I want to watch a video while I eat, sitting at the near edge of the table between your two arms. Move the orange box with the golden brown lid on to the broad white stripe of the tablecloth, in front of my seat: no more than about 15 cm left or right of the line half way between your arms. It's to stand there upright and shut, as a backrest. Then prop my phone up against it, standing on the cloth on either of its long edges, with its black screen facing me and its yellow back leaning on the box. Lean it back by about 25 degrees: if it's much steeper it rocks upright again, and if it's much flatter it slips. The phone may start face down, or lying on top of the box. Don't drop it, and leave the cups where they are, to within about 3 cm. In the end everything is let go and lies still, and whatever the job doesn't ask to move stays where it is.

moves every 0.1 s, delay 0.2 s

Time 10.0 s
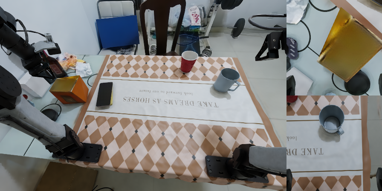C555 R596570331505589544599500489098 L391593353509598516554508416098

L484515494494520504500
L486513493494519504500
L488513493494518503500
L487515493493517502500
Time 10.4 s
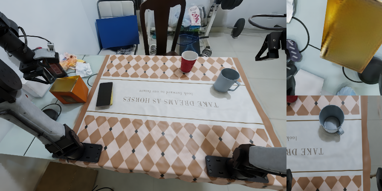C555 R596570331505589544599500489098 L384599353505599509533507406098

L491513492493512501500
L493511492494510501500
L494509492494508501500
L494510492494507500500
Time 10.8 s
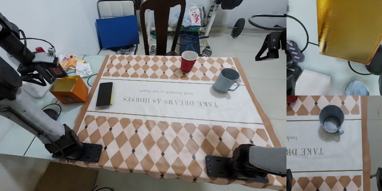C555 R596570331505589544599500489098 L380601354501600506519505402098

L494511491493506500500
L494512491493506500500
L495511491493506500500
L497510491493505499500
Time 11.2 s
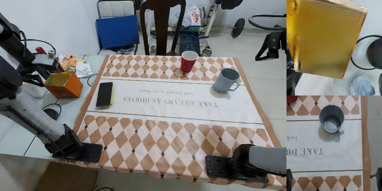C555 R596570331505589544599500489098 L378603354498600504512504401098

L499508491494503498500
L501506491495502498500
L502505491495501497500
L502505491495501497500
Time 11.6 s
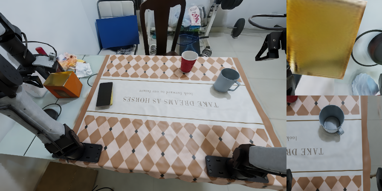C555 R596570331505589544599500489098 L376604354496600502508502400098

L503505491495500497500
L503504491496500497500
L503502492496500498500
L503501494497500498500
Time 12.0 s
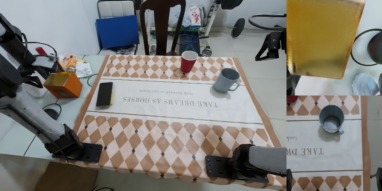C555 R596570331505589544599500489098 L376605354496600501508501400098

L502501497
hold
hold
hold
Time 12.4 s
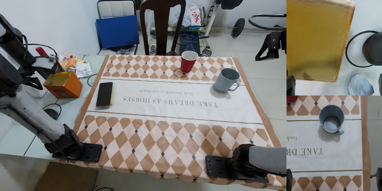C555 R596570331505589544599500489098 L376606352498600497508497400098

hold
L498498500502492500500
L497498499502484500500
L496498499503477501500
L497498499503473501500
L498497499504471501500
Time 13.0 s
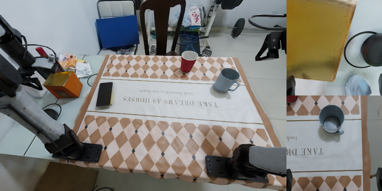C555 R596570331505589544599500489098 L376606351498600497514497401098

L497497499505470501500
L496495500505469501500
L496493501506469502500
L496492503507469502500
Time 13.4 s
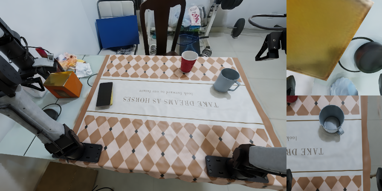C555 R596570331505589544599500489098 L375607349499600496539496408098

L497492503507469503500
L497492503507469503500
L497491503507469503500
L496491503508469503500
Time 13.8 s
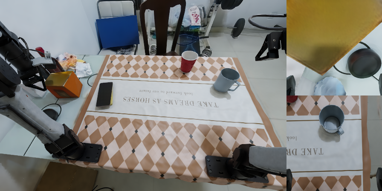C555 R596570331505589544599500489098 L374607348499600496562498422098

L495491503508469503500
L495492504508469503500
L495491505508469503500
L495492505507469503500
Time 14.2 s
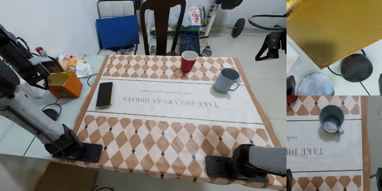C555 R596570331505589544599500489098 L373607347499600498581500442098

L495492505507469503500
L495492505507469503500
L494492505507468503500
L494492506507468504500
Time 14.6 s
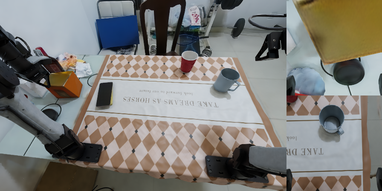C555 R596570331505589544599500489098 L373607347498600499594502466098

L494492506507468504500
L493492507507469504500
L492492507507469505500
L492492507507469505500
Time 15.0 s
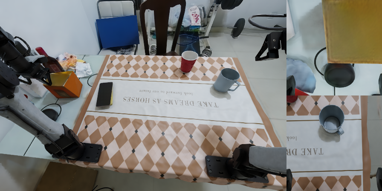C555 R596570331505589544599500489098 L373607347498600500600502494098

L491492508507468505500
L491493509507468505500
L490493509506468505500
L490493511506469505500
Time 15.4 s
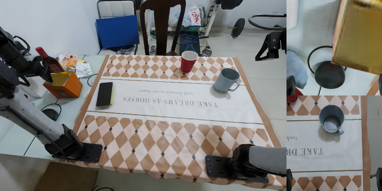C555 R596570331505589544599500489098 L373607348497600501598503521098

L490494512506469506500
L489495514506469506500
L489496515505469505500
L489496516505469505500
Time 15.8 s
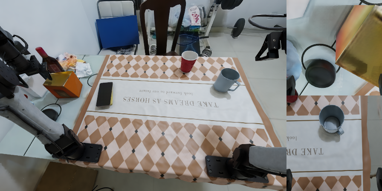C555 R596570331505589544599500489098 L372607349495600502588503548098

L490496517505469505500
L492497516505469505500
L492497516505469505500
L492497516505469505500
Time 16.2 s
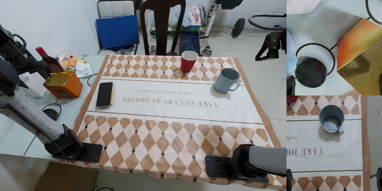C555 R596570331505589544599500489098 L371607352494600502571503571098

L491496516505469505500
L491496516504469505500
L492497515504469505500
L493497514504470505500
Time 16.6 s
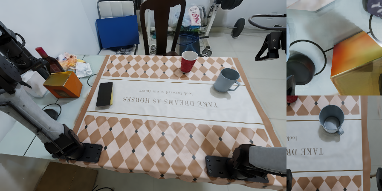C555 R596570331505589544599500489098 L370608355493600501548502588098

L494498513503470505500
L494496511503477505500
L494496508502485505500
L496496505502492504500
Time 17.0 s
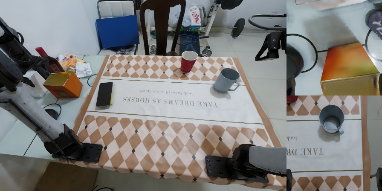C555 R596570331505589544599500489098 L369608358491600501523501597098

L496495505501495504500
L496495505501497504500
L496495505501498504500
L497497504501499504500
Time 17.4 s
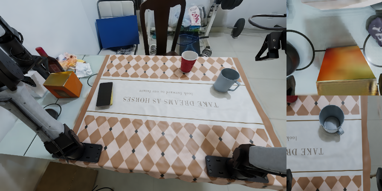C555 R596570331505589544599500489098 L369608359491600501514501599098

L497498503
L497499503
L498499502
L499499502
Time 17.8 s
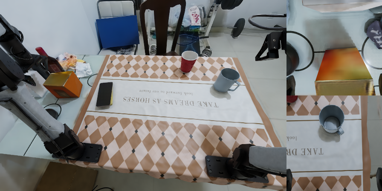C555 R596570331505589544599500489098 L368608360488599500513501599098

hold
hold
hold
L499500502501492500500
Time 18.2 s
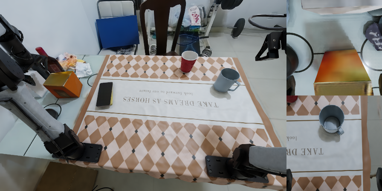C555 R596570331505589544599500489098 L368608360487599501513501599098

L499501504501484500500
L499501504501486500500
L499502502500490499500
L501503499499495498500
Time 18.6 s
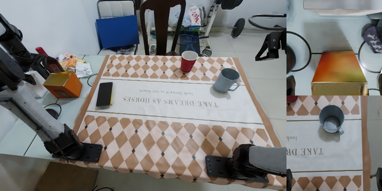C555 R596570331505589544599500489098 L367607362486599502506499600098

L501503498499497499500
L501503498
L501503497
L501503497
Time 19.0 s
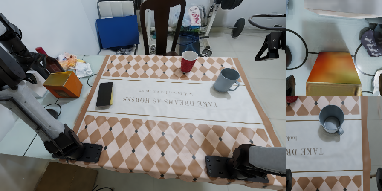C555 R596570331505589544599500489098 L367607363486599502500498600098

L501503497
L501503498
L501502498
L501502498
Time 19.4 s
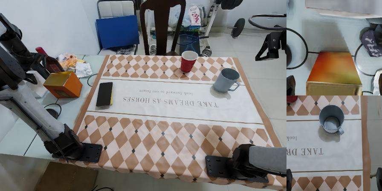C555 R596570331505589544599500489098 L367607362486599502499498600098

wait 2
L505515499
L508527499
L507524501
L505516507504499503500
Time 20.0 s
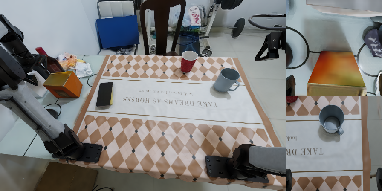C555 R596570331505589544599500489098 L368611361488599499499501600098

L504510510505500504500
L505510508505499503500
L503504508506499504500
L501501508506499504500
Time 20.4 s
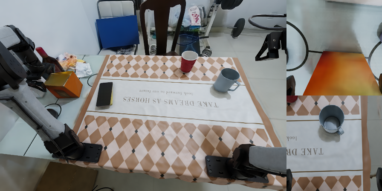C555 R596570331505589544599500489098 L372621360490599495499505600098

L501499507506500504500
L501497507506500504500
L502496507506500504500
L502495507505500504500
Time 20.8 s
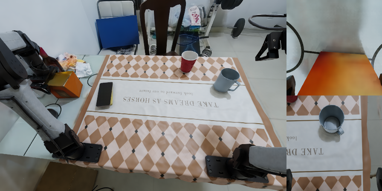C555 R596570331505589544599500489098 L373625360490599495498504600098

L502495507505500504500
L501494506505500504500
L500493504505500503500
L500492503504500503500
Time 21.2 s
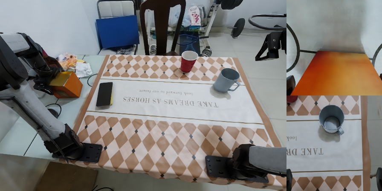C555 R596570331505589544599500489098 L374627361489599497498503600098

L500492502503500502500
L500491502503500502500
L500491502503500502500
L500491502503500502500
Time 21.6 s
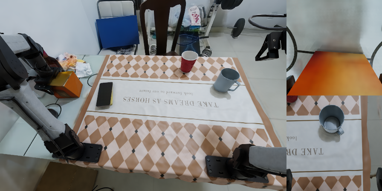C555 R596570331505589544599500489098 L375628361488599498498502600098

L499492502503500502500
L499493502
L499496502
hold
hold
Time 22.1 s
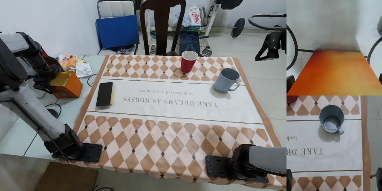C555 R596570331505589544599500489098 L375626361487599500498500600098

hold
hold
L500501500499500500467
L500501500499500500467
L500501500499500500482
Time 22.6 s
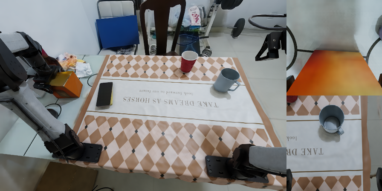C555 R596570331505589544599500489098 L374625362486599501498499600092

L500501500500501500482
L500501500500501500482
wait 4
L500485500
L501469500
L513456501500505500490
L525447503501510500490
L539459500500515499490
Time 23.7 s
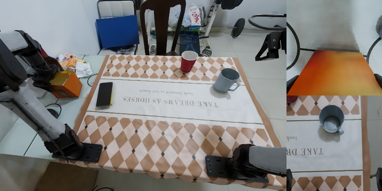C555 R596570331505589544599500489098 L375622362486599500498500600085

L547470496500518498490
L545480494500517498490
L544488494500517498490
L544492495499517498490
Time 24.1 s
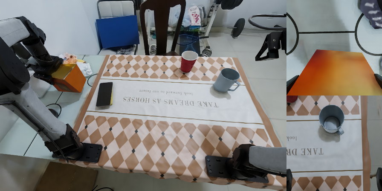C555 R596570331505589544599500489098 L386613364485599503513499599085

L542493498500517498490
L543492499501517498490
L544492499502517498490
L542491499502516498490
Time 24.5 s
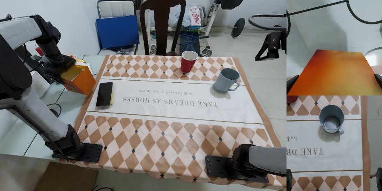C555 R596570331505589544599500489098 L400612363486599503532502595085

L543491500502517498490
L543492501502517498490
L541493500502516498490
L542493500502517498490
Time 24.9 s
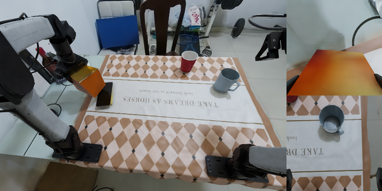C555 R596570331505589544599500489098 L414612363487599505549502587085

L543492500502517498490
L541492501502516497490
L542492501502516497490
L542492502502516497490
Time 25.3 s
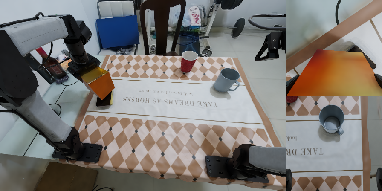C555 R596570331505589544599500489098 L428612362488599507565502576085

L542492503502516497490
L545492505502517497490
L545493507501517497490
L544495507500517497490
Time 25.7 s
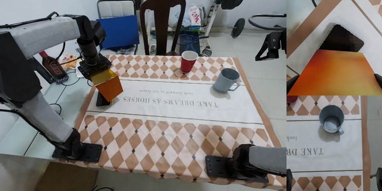C555 R596570331505589544599500489098 L441611361489599510577502563085

L544496506499517497490
L545496504499517497490
L544496503499517497490
L545496502499518497490
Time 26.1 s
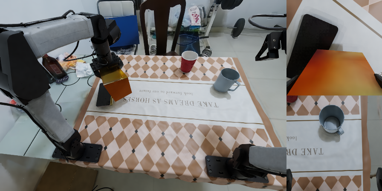C555 R596570331505589544599500489098 L454611362492599513588501548085

L545496501498518498490
L543496501498517498490
L545496501498517498490
L545496500498518498490
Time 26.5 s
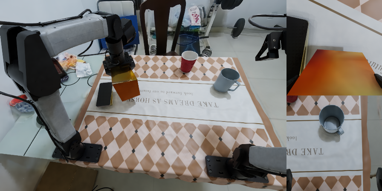C555 R596570331505589544599500489098 L468611363494599515595501531085

L543496500497517498490
L544497500497518498490
L544498499497519498490
L542498499497518498490
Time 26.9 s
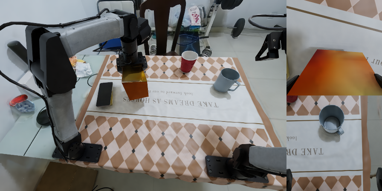C555 R596570331505589544599500489098 L482611363497599516599501513085

L541504498497518498490
L539509498496517498490
L532511497496515499490
L522516497497511499490
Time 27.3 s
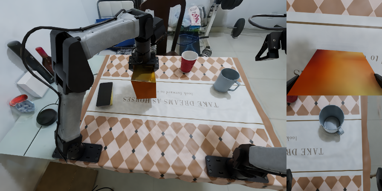C555 R596570331505589544599500489098 L496612364500599516600501495085

L513518497497507498490
L508518499498504498490
L507514500498503497490
L507511501499502497490
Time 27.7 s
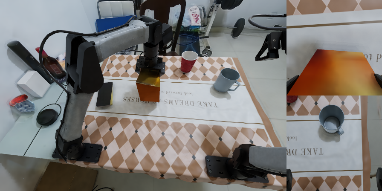C555 R596570331505589544599500489098 L501618363500599514599502485085

L507511501499501496490
L506512500498501497490
L505510499498501497490
L506508500499501497490
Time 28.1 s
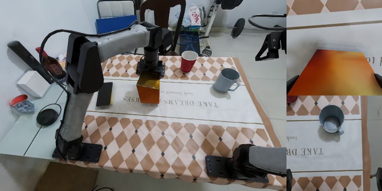C555 R596570331505589544599500489098 L502622363500599514599503484085

L506510499498501497490
L505509499498501497490
L505506499499501497490
L505504499498501497490
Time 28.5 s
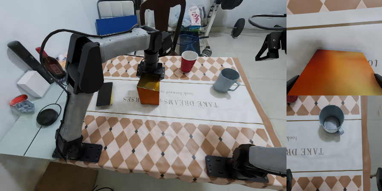C555 R596570331505589544599500489098 L502625363500599514599502484085

L503503498498501498490
L502503498
L502503498
L502503498
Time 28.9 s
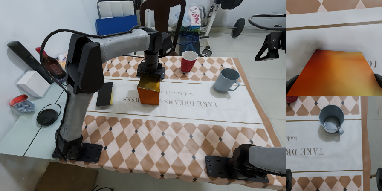C555 R596570331505589544599500489098 L502625363501599514599501483085

L502503498
L501503498
L500502498
L500502499
hold
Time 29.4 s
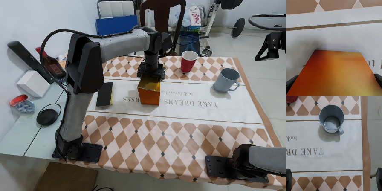C555 R596570331505589544599500489098 L503626363502599513598500483085

hold
L500501500500500500514
L500501500500500500514
L500501500500500500512
hold
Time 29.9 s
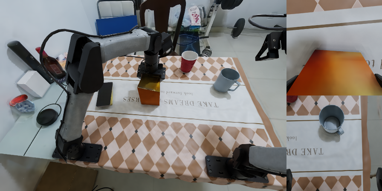C555 R596570331505589544599500489098 L503626363502599513598500482091

hold
L500499502
L502498513
L504496524
L506492534
L502490537501500501500
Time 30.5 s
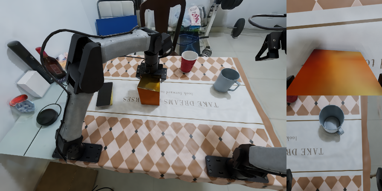C555 R596570331505589544599500489098 L504626364503599513598499482097

L496470523507500501500
L493450508512500501500
L480438493516499501500
L474423489521498499500
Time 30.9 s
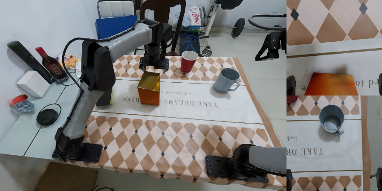C555 R596570331505589544599500489098 L507622375506598518598497483097

L464434485519496498500
L463451490516495497500
L461475491511494498500
L473490497507495499500
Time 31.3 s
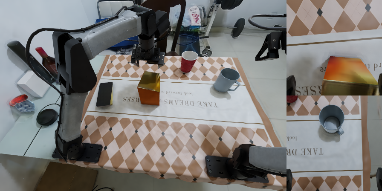C555 R596570331505589544599500489098 L498605369505595529599501483097

L471494498507494499500
L468491497508493497500
L460490491507493497500
L470484497508494497500
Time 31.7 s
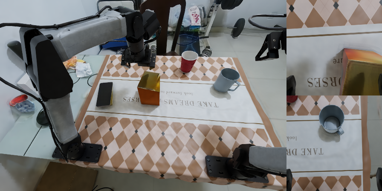C555 R596570331505589544599500489098 L488605364502595532599502486097

L472487498508494497500
L470495495508494497500
L461504489506494499500
L470498495506495498500
